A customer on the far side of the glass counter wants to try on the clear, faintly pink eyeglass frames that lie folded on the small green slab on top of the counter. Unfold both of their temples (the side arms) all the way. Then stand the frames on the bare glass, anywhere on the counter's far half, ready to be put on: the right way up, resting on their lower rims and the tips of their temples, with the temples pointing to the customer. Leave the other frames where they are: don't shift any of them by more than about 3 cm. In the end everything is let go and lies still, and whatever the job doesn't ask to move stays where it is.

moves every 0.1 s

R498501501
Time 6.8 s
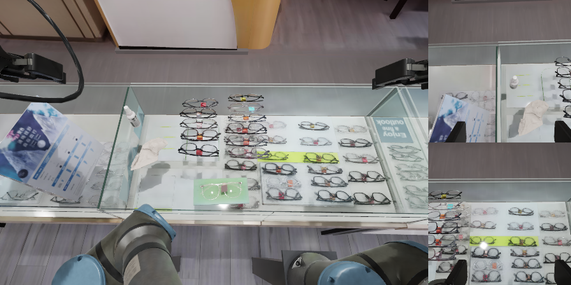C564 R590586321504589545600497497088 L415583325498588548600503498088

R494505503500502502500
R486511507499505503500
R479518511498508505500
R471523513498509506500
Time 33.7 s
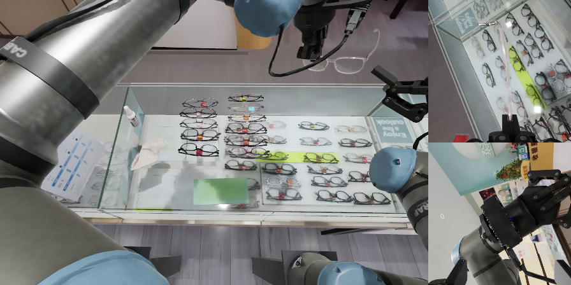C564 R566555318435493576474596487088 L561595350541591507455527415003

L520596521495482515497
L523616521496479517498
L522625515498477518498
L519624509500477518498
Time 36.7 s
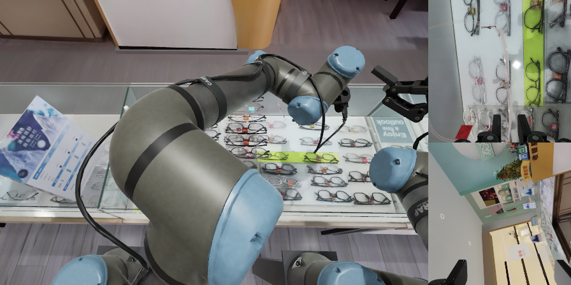C564 R566555318435493576474596487088 L573668357499599516493516401020

L501481497
L501482497
L501482498
L501482497
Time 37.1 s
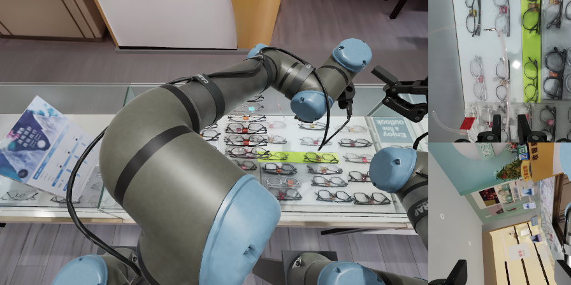C564 R566555318435493576474596487088 L573663356499599516493516401020

L502482497
L501481497
L501487499
L501493500
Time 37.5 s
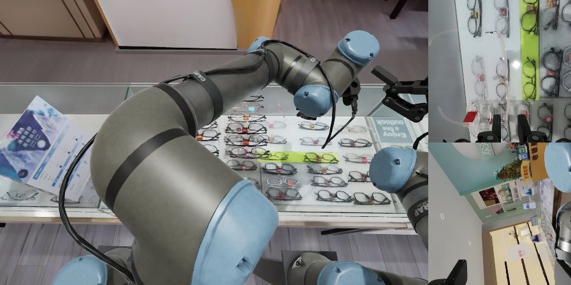C564 R566555318435493576474596487088 L573658355499599516493516401020

L501498500
L501498500
hold
hold
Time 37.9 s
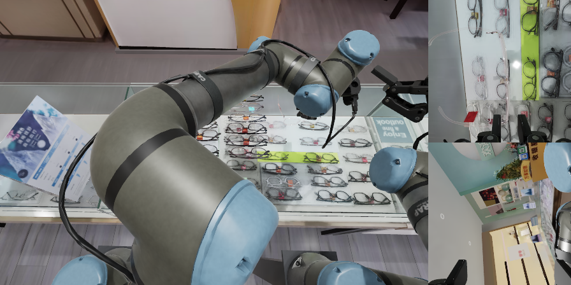C564 R566555318435493576474596487088 L573657355499599516493516401020

hold
hold
hold
hold
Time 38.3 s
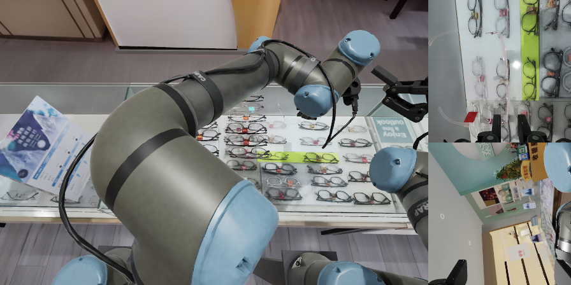C564 R566555318435493576474596487088 L573657355499599516493516401020

hold
hold
hold
hold
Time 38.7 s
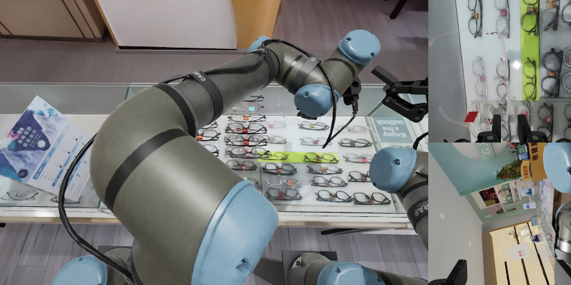C564 R566555318435493576474596487088 L573657355499599516493516401020

done
